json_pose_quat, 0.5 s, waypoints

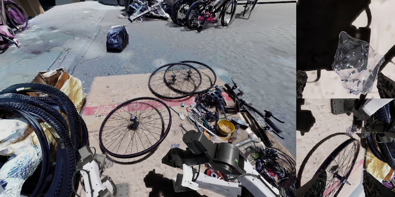R 45 -79 313, 14 70 -70, 3 70 71, 49. L 131 313 43, 20 9 -97, 97 -18 18, 91. Camera -119 8 894, 69 -5 -72, -9 -100 -2
{"right": {"position": [0.045, -0.079, 0.313], "rotation": [0.057, 0.040, 0.921, 0.384], "gripper": 0.049}, "left": {"position": [0.131, 0.313, 0.043], "rotation": [0.029, 0.760, 0.640, 0.108], "gripper": 0.091}}

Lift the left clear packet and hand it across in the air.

{"right": {"position": [0.046, -0.079, 0.314], "rotation": [0.057, 0.045, 0.921, 0.384], "gripper": 0.050}, "left": {"position": [0.154, 0.306, 0.035], "rotation": [0.063, 0.470, 0.880, 0.017], "gripper": 0.094}}
